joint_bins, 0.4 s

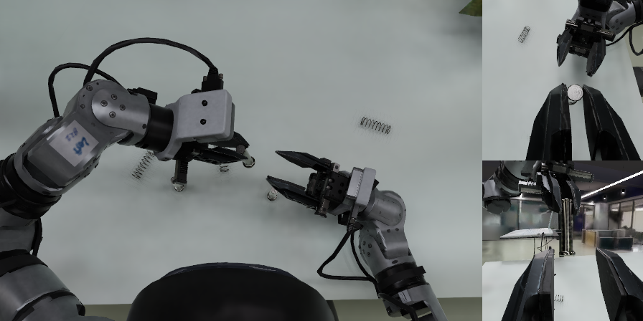R joints -8 -24 19 9 47 -32 65, 229 -43 166, 28 88 39, 95 -31 2, 31. L joints -66 58 -30 -24 -51 59 -55, 240 8 210, -5 -81 -59, -100 3 4, 12. Camera 99 7 718, 24 0 -97, 0 -100 0

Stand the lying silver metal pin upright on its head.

129 106 123 121 129 143 125 103 125 119 122 125 129 134 137 0
